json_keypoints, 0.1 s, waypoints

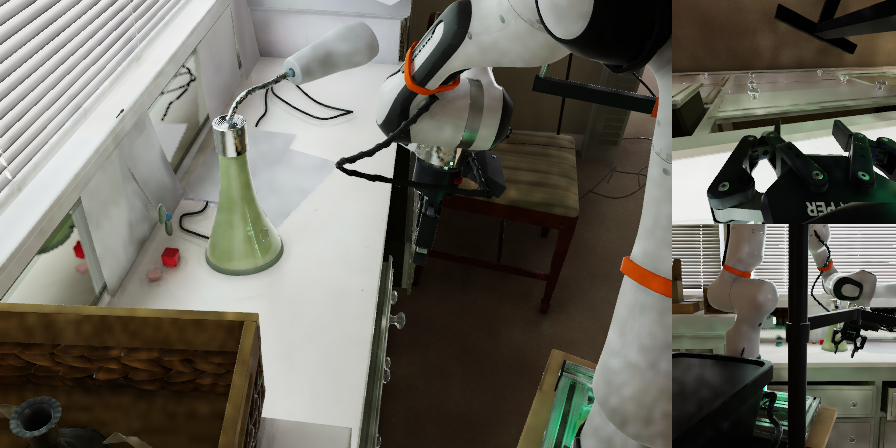R 362 -282 54, 3 24 -97, -31 93 22, 69. Camera 106 516 766, 36 -70 -62, -89 -46 0
{"arm": {"points": [358.7, -311.5, 170.7, 375.9, -323.5, 44.5, 348.5, -241.3, 64.2]}}

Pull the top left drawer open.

{"arm": {"points": [360.7, -343.0, 134.4, 382.8, -354.0, 9.0, 354.1, -272.7, 27.8]}}
